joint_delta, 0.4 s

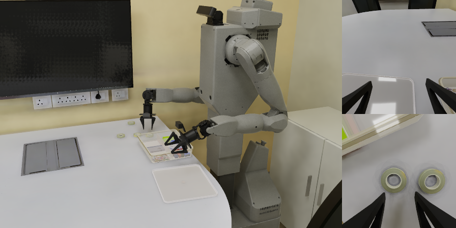R joints 12 -22 0 112 56 -31 91, 405 -271 49, 10 24 -97, 92 -38 0, 49. L joints -32 3 3 -125 3 26 0, 441 241 145, 93 0 -37, 0 -100 0, 90. Camera 973 1693 888, -33 -88 -34, -94 35 0

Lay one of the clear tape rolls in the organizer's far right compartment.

R503476535503477463469519 L502501503500502502502499
